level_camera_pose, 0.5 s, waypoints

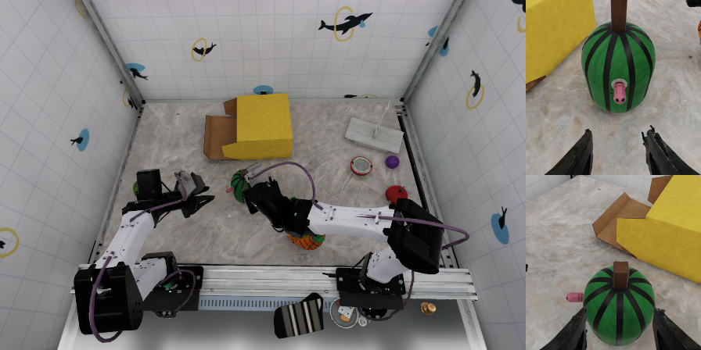R -59 763 412, -45 45 77, 86 -1 51, 45. L -198 810 404, 77 47 43, 49 -1 -87, 35. Camera 946, -3 87 50, 100 3 0
R485691353455545577586499551045 L450703351577547543549499413035

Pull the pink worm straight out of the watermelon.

R478697366454544577586499551046 L450702351577547543549499413036
